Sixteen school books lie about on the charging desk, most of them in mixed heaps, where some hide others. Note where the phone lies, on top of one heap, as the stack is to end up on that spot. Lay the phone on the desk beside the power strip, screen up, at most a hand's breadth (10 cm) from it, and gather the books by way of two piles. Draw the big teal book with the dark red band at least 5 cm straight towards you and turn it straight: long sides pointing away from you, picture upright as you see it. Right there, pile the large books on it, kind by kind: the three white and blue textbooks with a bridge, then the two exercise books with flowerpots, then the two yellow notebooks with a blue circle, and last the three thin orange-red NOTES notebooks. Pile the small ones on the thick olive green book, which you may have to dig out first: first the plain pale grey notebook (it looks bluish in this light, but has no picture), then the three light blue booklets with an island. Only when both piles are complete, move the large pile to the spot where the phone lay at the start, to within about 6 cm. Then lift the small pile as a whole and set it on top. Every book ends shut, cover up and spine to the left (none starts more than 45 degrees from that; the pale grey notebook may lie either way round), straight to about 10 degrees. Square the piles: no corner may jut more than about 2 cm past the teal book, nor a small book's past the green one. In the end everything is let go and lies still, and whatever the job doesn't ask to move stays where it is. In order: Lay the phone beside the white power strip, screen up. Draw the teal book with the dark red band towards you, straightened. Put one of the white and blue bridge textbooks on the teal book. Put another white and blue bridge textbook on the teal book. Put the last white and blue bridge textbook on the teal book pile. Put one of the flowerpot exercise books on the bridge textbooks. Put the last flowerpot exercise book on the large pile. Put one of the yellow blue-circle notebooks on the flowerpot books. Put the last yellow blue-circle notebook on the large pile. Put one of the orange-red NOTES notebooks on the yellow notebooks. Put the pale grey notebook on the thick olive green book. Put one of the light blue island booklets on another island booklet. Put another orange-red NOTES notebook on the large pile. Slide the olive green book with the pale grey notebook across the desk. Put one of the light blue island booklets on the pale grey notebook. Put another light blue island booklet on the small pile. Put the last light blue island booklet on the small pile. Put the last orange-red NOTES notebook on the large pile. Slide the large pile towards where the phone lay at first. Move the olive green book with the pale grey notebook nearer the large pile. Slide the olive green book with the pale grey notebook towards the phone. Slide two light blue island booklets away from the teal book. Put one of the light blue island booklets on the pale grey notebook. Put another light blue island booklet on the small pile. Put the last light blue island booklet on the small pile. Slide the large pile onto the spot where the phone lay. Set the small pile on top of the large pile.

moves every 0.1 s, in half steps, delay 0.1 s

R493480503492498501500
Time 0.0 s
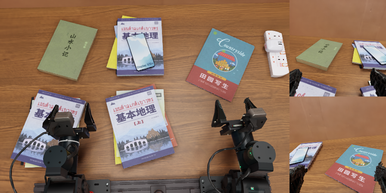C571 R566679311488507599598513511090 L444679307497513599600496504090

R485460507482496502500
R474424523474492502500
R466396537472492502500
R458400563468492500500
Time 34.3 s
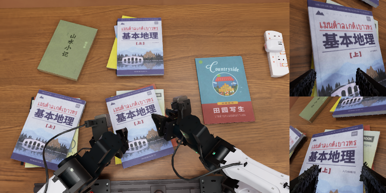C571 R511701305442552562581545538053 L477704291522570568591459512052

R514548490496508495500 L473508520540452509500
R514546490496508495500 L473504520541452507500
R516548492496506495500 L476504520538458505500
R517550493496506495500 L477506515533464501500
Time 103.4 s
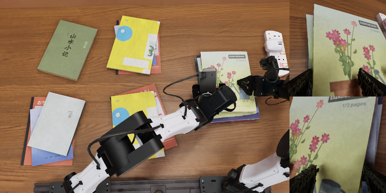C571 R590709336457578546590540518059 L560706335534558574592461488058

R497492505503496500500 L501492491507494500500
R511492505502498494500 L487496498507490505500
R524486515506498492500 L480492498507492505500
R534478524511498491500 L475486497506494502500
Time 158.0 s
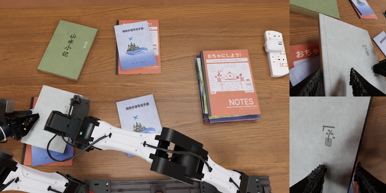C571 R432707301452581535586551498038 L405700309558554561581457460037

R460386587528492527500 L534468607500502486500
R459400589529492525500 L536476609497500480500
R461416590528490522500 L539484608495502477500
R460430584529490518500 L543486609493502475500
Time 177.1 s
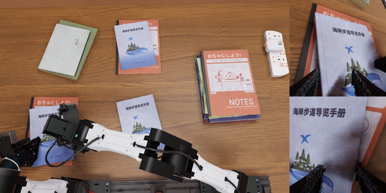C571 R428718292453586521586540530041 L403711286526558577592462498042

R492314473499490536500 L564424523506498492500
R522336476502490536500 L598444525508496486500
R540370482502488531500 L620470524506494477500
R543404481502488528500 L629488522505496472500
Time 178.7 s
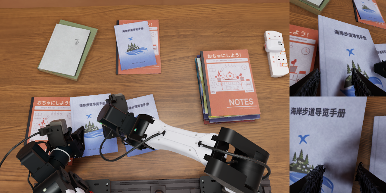C571 R470708298452583528587540529041 L444700293519557580595468500042

R473416462499476533500 L585498491493510465500
R468414463497476535500 L580500490491508467500
R463414462497476535500 L577500491492508470500
R462416461499474536500 L573500490491508471500
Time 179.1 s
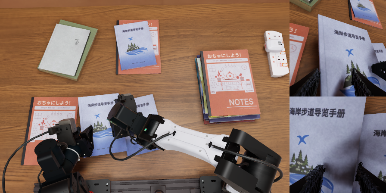C571 R477709299454584529588538529041 L451701293520558579594466501042

R461414462498474538500 L570500491491508471500
R461412462498474538500 L571496494492506473500
R461412462498474538500 L569494495494506474500
R463414462498474538500 L571494496493504475500
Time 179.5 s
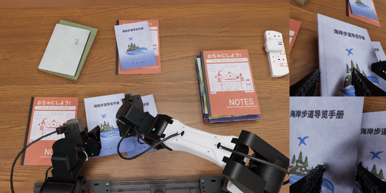C571 R483709300454583530588538529041 L458701293519560578593464504042

R464416460498474538500 L571492496493504475500
R470418462498472538500 L577488498493502475500
R472420463498472538500 L580482500494500474500
R478420465500472539500 L587480502495498472500
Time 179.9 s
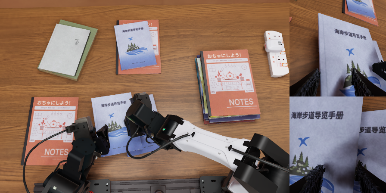C571 R489709300454583530588538530041 L464702294518562576593464507042

R483422466501472537500 L593474504495496472500
R486422468501472537500 L599466506496494470500
R489428470501472537500 L604458509499494467500
R494440471500472534500 L609454516503492465500
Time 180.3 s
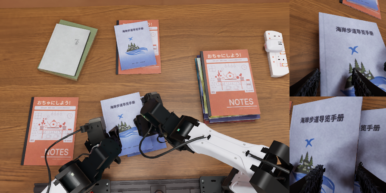C571 R497707301451581532586540531041 L472706294514566574593467513042

R499454470499472533500 L615456518505492465500
R493476468498470530500 L612470518504492466500
R489494468496470529500 L608484517504494466500
R472504463496470527500 L591492517507496466500
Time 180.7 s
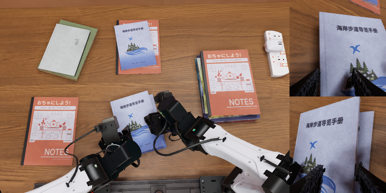C571 R507711303448578535585541533041 L482712295510567573592466518042

R462510461493472524500 L580496515508498469500
R451510455490472525500 L566496510505502472500
R447510450487470522500 L562498502504506473500
R445500449485472524500 L562490502504506473500
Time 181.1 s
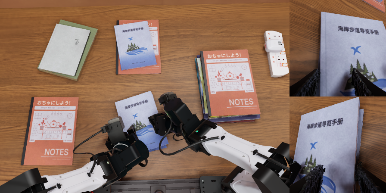C571 R508716304449578536585540534041 L483717296509566574591465520042

R443492452487472525500 L562486502504508473500
R461494462490480517500 L540490499503504482500
R476498471493486510500 L518498495501502491500
R487498481497490505500 L502500494501500498500
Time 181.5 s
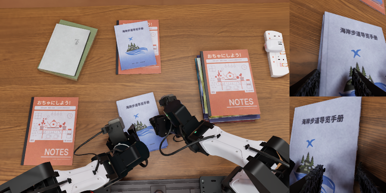C571 R509720303450579535586540533041 L483718297508564576591464521042

R500500490499496502500 L486502495503496502500
R503490500502496504500 L485492497506496499500
R508482506505496506500 L487484498507498493500
R501454520512496514500 L503450510515498479500
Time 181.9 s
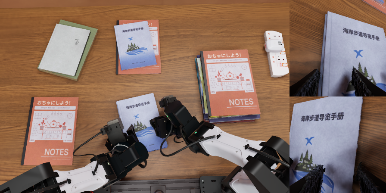C571 R510720303449579534585540534041 L482718297509563577591463521042

R491426533521496519500 L522422521520498468500
R476388542529496525500 L540386530527498458500
R464366543532496527500 L546364532527498455500
R494402505507498505500 L496422499500498503500
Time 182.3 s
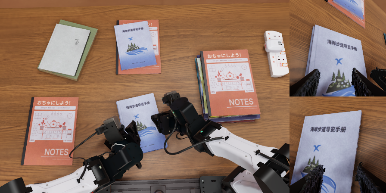C571 R509708307443572540581543539041 L486702299520552583582444516042

R530450465478498482500 L437488465474500550500
R527472468482500485500 L445506471478498541500
R498464499 L489480495496498509500
R486458517510500510500 L515468510506498495500
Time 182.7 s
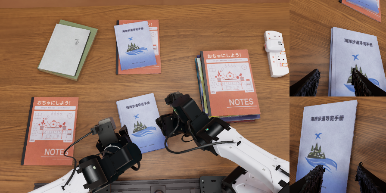C571 R514708301451582531586539534041 L478705294507565576592467521042

R488464514509500509500 L510474510506498495500
R488464514509500509500 L509476509506498495500
R488464514509500509500 L509476509506498495500
R490470510507500507500 L507480507505498496500
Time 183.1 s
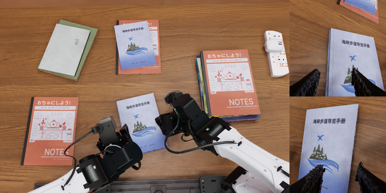C571 R513705302450580533585539535041 L478704295508565576591465521042

R494484505 L504486505
R498494503 L499492502
L497496500
hold
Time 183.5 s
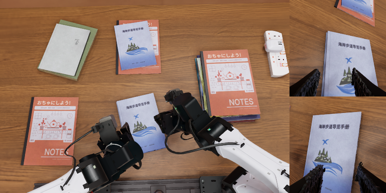C571 R513704303448579534584540536041 L479702295507563577591464521042

hold
hold
hold
R481500499500500500523 L477500498500500500522
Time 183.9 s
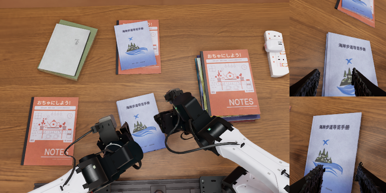C571 R513703303448578534584541535041 L478702296507563577591464521042

R462502498500500500523 L454502499500500500522
R443504497498502499511 L428508498499504502511
R437512495496506495500 L410528488495514511500
R441512497496512492500 L418534484492524514500
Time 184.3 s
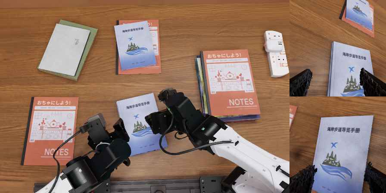C571 R503702302446578532583542538064 L464698297504559581587458525063

R445512498497516490500 L438534483491534516500
R456512500497518490500 L460536484490540517500
R463514501497516490500 L477536484490546515500
R470518501497516490500 L490534486490548510500
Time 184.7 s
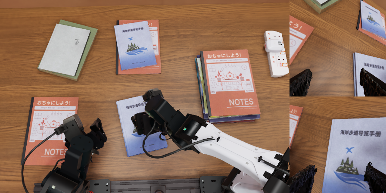C571 R493702302449579533585541533064 L449699296501560580590464525063

R471518499497514490500 L498532486493550507500
R471518496497514490500 L501528488497550505500
R468516497497514490500 L501524491499550502500
R463516496497514490500 L495522494499552502500
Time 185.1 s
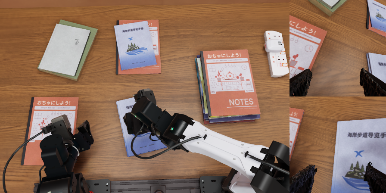C571 R488702301452581534587539530064 L442701295504563578592468521063

R461516497497514490500 L490516497503552502500
R456518496498514489500 L482496505512552504500
R455520495498514489500 L471478514521552508500
R449520496498516489500 L454474517526550511500
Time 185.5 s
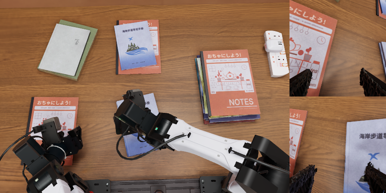C571 R479702301455583534589538526064 L434706292515569571593466514063

R446518496496516488500 L440474516528548515500
R435518495496518488500 L424476515529546518500
R426518494498518489500 L409478514529546521500
R416520494498520489500 L393480513529546521500
